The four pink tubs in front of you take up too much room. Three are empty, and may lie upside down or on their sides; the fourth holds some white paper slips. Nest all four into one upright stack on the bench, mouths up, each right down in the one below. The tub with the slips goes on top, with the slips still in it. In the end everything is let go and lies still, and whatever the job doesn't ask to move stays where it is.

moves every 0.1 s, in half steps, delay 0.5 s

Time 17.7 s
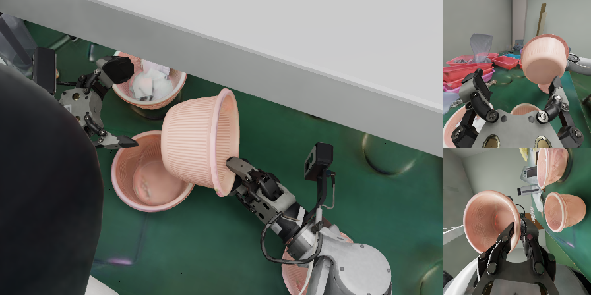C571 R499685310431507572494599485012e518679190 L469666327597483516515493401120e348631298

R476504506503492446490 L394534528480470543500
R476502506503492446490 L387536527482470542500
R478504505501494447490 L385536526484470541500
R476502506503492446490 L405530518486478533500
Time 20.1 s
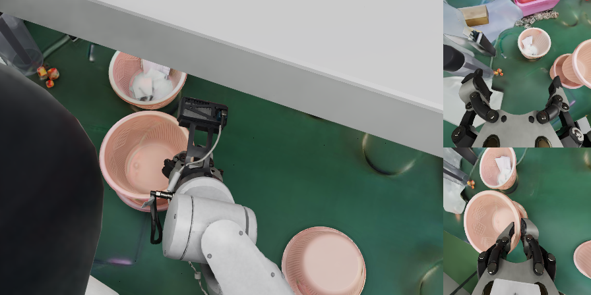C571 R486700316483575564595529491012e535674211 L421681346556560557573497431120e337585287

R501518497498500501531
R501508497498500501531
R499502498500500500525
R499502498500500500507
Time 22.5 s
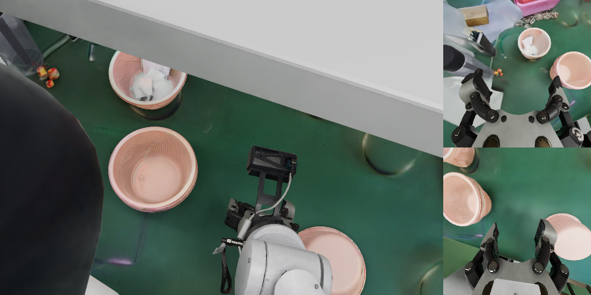C571 R517706293495585553597516483084e548666189 L421681346556560557573497431120e337585287

R563510452493502490508
R534506475496502493505
R511504487
R501500497
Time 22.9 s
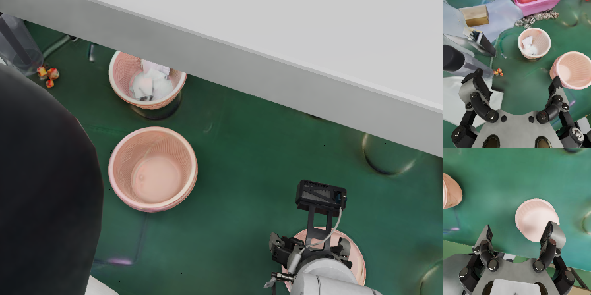C571 R537708278504589546598506480109e555655175 L421681346556560557573497431120e337585287

hold
hold
hold
R502522504
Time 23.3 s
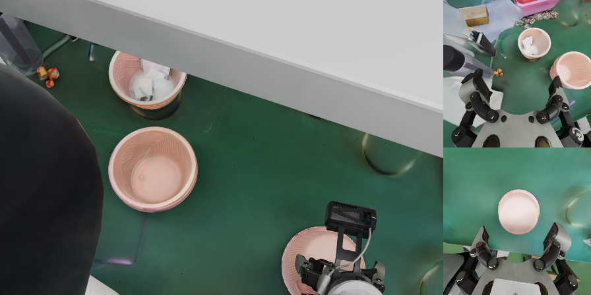C571 R547710271509590542598500478120e559647168 L421681346556560557573497431120e337585287

R504544507
R502558508
R500558509
R499546507
R498534505
R500518504501500502460
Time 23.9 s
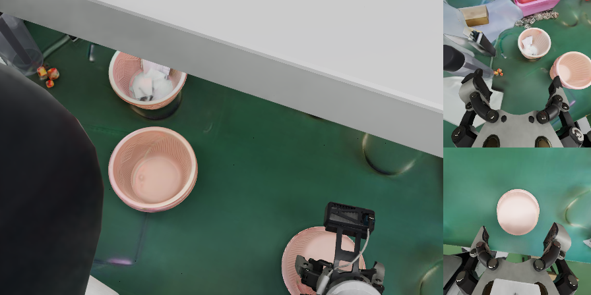C571 R547714271510590542598499479120e558648169 L421681346556560557573497431120e337585287

R499508503501500502460
R501502502500500500460
R501502502500500500460
R500502500498500501460
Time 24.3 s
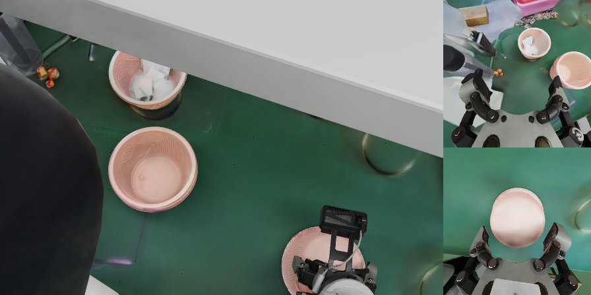C571 R547723272510590542598499479120e555652170 L421681346556560557573497431120e337585287

R500502500
hold
hold
hold
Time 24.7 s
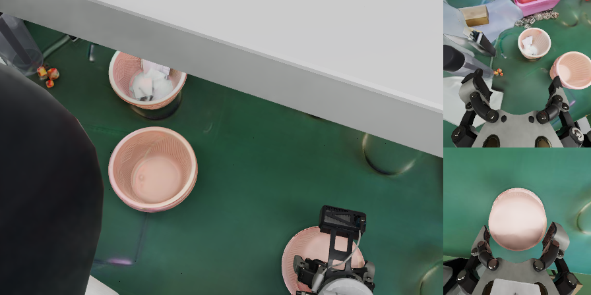C571 R547724272509590542598500479116e555653170 L421681346556560557573497431120e337585287

hold
hold
hold
hold
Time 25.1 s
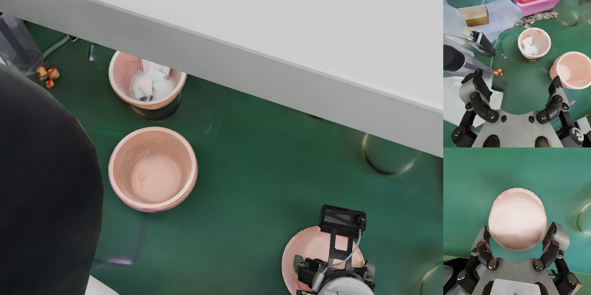C571 R547724272509591541598500479116e555652169 L421681346556560557573497431120e337586287

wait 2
R496488505508502507490 L519500497490502494500
R494472510515502515490 L538500495482502487500
R493450513524500523490 L563496498472502479489
R495436516531500528490 L579496495462504473489
R493432517534502529490 L589494497459504467485
R491432521535502531490 L589494497459502467491
R482434530536502533490 L591496496458502468487
R481436540536502533490 L593494495457504467491
R476440552535502535490 L593492495459504466486
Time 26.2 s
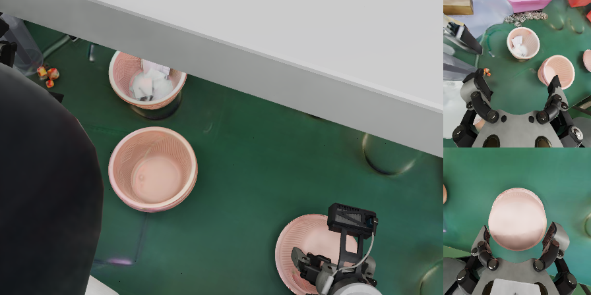C571 R545717276496584554596517480116e554650165 L430681344564563544570477433114e337591288

R473442560537504534490 L591494496458502468490
R470440566537504534490e459558529 L591496496457504467487
R466440567538502536490 L593494495457504467491
R468438570540502535490 L590498494458502468487
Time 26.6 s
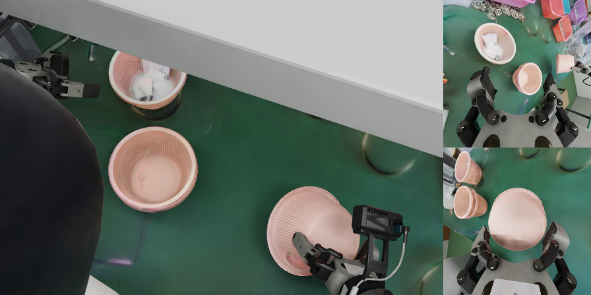C571 R540701284476561576588547490116e548650159 L450681342580556520557437447095e339610294

R467440568537502534490 L591496491457504467491e571600505
R465438569537500534490 L590502490455504468487e580600500
R464438568540500535490 L590498494455502468491
R467440566537502534490 L589500492456504469487
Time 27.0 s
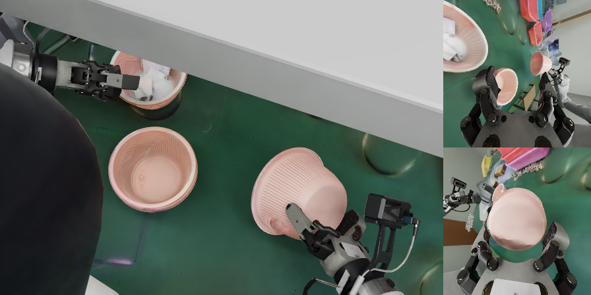C571 R533688297466531589573568505116e540659163 L468680341592539502538412471079e348629298

R468444563534500534490 L587498493459504470491
R474452553529500528490 L570500491466502475491
R480464543522500520490e460526556 L555500493474502482495
R489478522513500511490 L528502496486502492500
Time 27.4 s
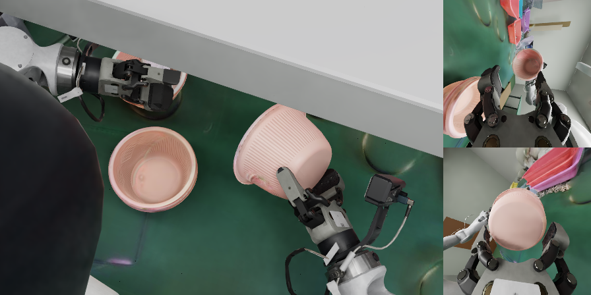C571 R526676310462496593554580525116e533670174 L486680339598515491515401501064e363647300

R496490509 L511500499
hold
hold
R501496502
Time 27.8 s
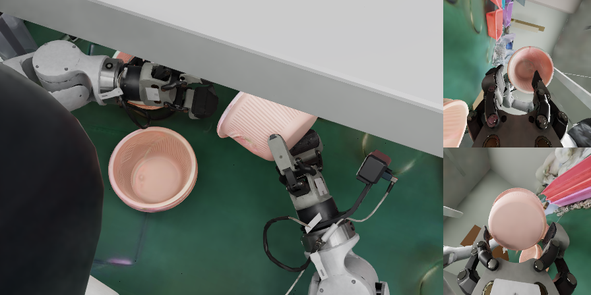C571 R520667320466471589538582542116e526676184 L500679338599495488498403526052e377657299

R500496500
hold
hold
hold
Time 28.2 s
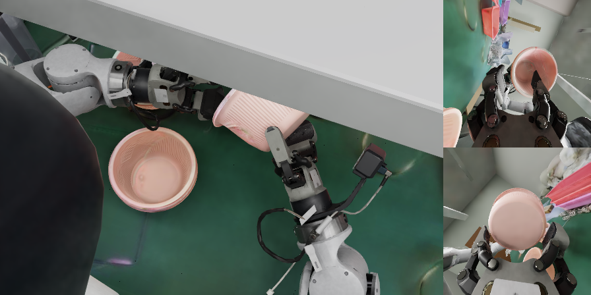C571 R520665322467468589537582543116e523677187 L502679338599493488497404527052e380659299

hold
L515502485
L529504470
L538504457
L535506456
L528504464499502498485
L522504474499502498485
L511504487500500500460
L503504496500498500462
L499502498500498500475
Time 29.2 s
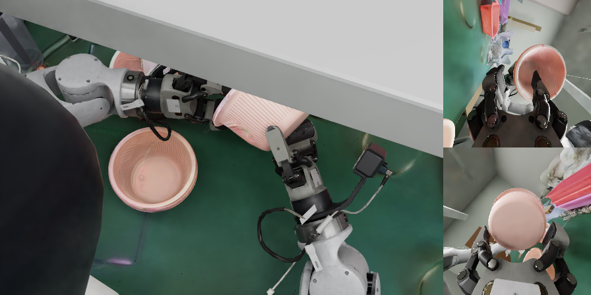C571 R520665322467468589537582543116e523677188 L508680331599493488497404527052e382660298

L499502498500500500490
L499502498500500500490
L500502500501500502490
R502500499500500500514
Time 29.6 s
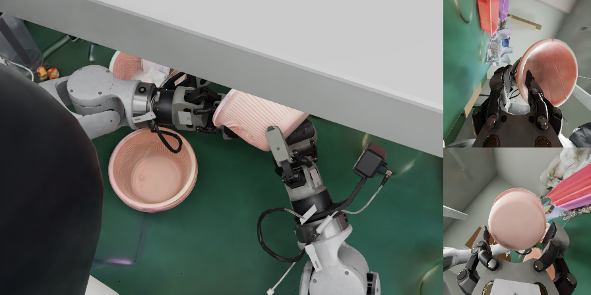C571 R519665322466468589537582543116e523677188 L511680328599492487496404528018e384661297

R502500499500500500506
R518502483500500500505
R534504466
R553514444494502494500 L485500501508500507490
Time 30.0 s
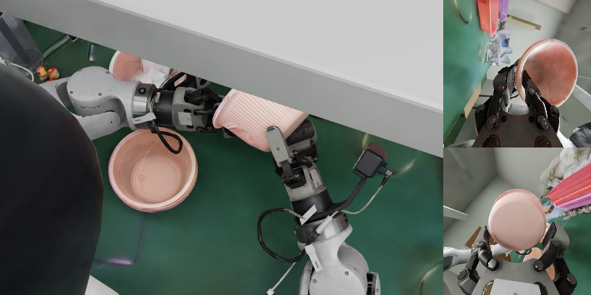C571 R519665322466468589537582543116e523677187 L511680328599492487496404528012e384661297

R566520430491504487500 L472502499517502514490
R567528431481508474500 L454502500526504522490
R561532440473510462500 L444502498533504527490
R552528444472510461500 L437498502540506531490
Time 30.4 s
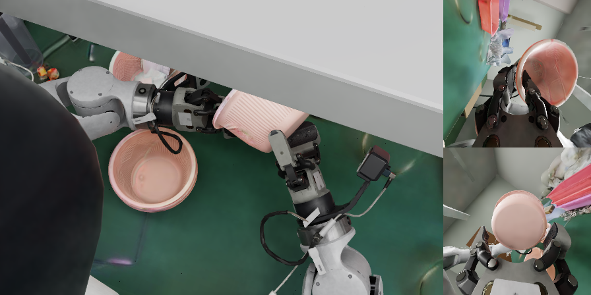C571 R522665319467467588536582544121e524677185 L511681328599493487497404527012e383661297

R549526448473510462500 L436498500541506533490
R537522459477508470500e507470458 L436496500541506533490
R528516469483506477500e502480470 L437496498540506531490
R514508483492502489500 L436496500540506531490e449452498
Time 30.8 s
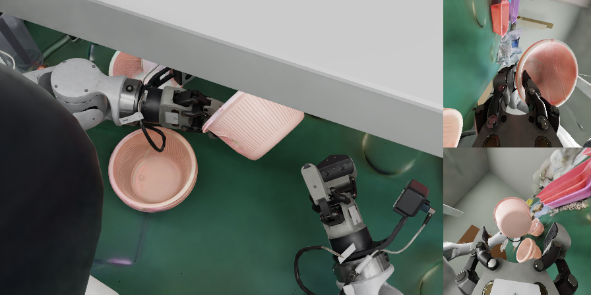C571 R536670306467483593551580532121e530670172 L503682328598511486513401510012e374655300

R503506494 L436498499541506533490e454454495
L436494500540506531490
L438496499540506531490
L436496500542506532490
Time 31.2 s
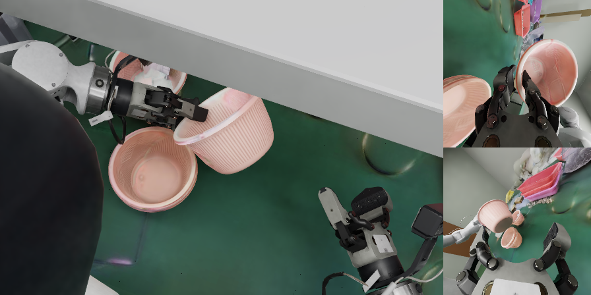C571 R544674298472505596569570517121e534664163 L490683328591539489537409481012e361644302

L437498498541506533490
L440498499538506532490
L443498497537508530490
L454498495529506523490
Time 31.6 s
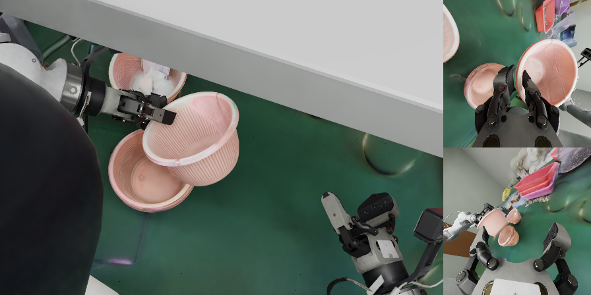C571 R544674297472506596570569516121e534663162 L478684328580560499554427459012e353635302

L465498494521504518490
L483498498512502509490
L496498497
L500498500
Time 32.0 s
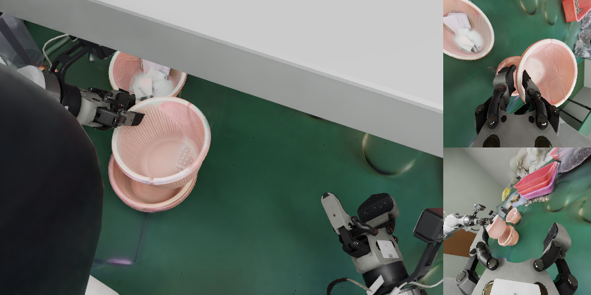C571 R544675297472507596571569516121e534663162 L465685328564575517567457439012e347625301

hold
hold
hold
L502518499
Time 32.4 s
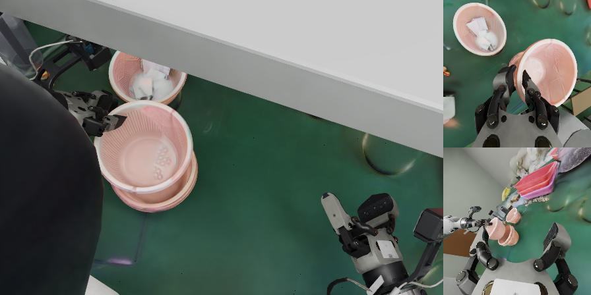C571 R544675297472507596571569516121e534663162 L459685327556579525569472433012e345622300

L502538499501500497490
L499564498
L496576497499500498490
L498568496
L495558496
L499542498
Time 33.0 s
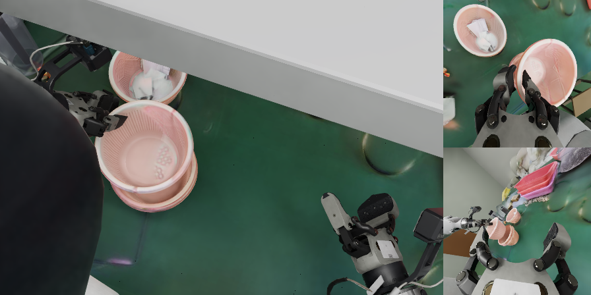C571 R544675297472507596571569516121e534663162 L459688327557578526568472433012e346623300

L499534498
L499520498499500498532
L499510498500500500532
L497504499498500501525
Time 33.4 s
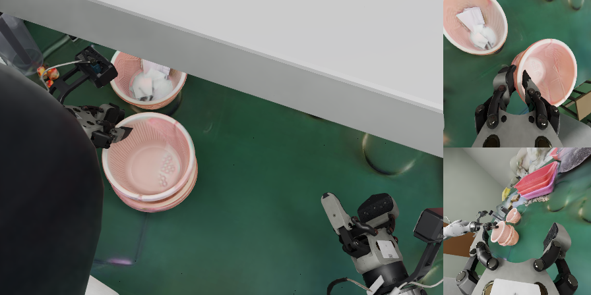C571 R544675297472507596571569516121e534663162 L459700327558577526568472432012e347628300

L497502499498500501506
hold
hold
hold
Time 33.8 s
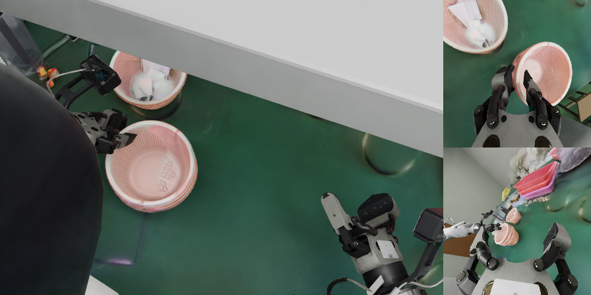C571 R544675297472507596571569516121e534663162 L459704327558577526568471432036e348630299

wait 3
L501478502
L501456502
L499442523499492498500
L492444548497484499500
L484476579496474502500
L481508599493468504500
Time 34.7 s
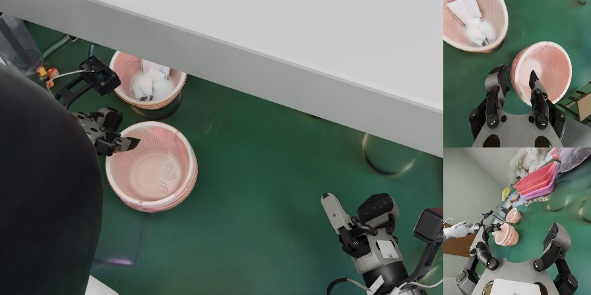C571 R544675297472507596571569516121e534663162 L458704327557578525568471433042e347629299

L478528605490464503506
L479526607492464502506
L478526601492466502506
L480524597492468502500e538542511
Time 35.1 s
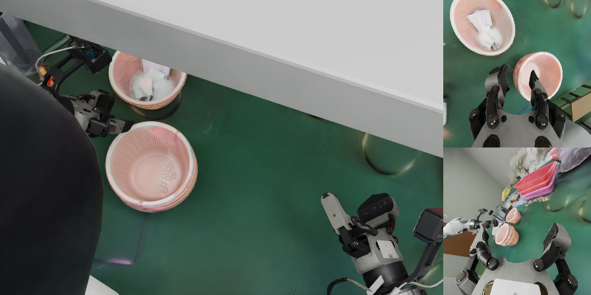C571 R544675297472507596571569516121e534663162 L457696334555579529574470440042e347626300

L486518578492474502500e534536509
L490516558494480501500
L496508530498490501500
L501500511
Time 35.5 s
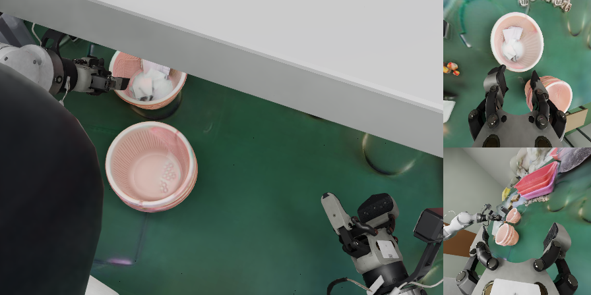C571 R544675297472507596571569516121e534663162 L451701358543583537589469465048e352632303

L504498500
hold
hold
hold
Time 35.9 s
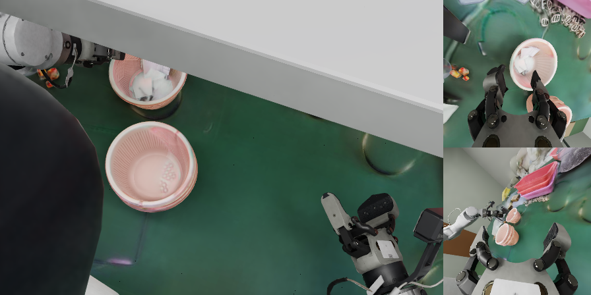C571 R544675297472507596571569516121e534663162 L448704370536585539593470479049e357637305

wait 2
L500522500
L500544500
L495560496
L495562496
L494550497498500501487
L495540496498500501487
L495524496498500501460
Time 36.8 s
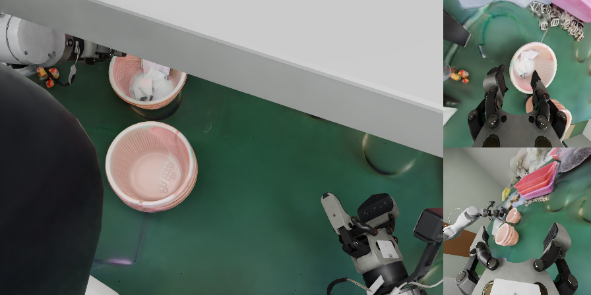C571 R544675297472507596571569516121e534663162 L449707371537584540593469479049e359638305

L497514495498500501462
L498508496498500501476
L498508496498500501491
L497506495498500501491
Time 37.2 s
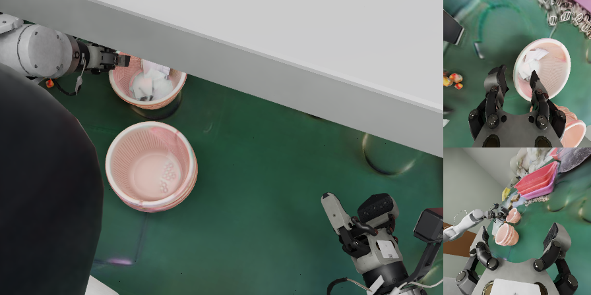C571 R544675297472507596571569516121e534663162 L449716372537584540593469479038e361641304

L497506495498500501491
L498506496
L498506496
L498504496
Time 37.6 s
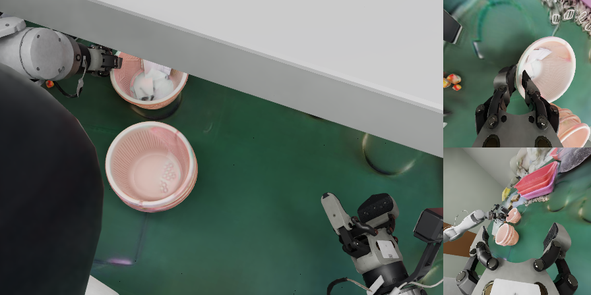C571 R544675297472507596571569516121e534663162 L449717372537584540593469480010e361642304

L498504496
L498504496
L498504496
L498504496
L498504496
L498502496
L498502496
L498504496
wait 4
L500478496
L501454493500502500491
L507412496504506498491
L510380501505506497491
L513364495505512497491
L517366481505516497491
L522376461507526496491e473458496
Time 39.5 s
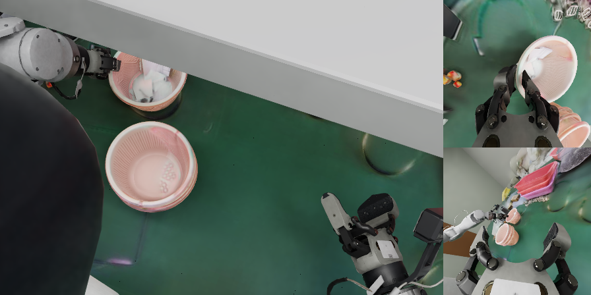C571 R544675297472507596571569516121e534663162 L448717369535585538593470480010e360641304

L527388442507534496491e473462492
L529420420507542496491
L533444407507550496491
L531472401506550499491
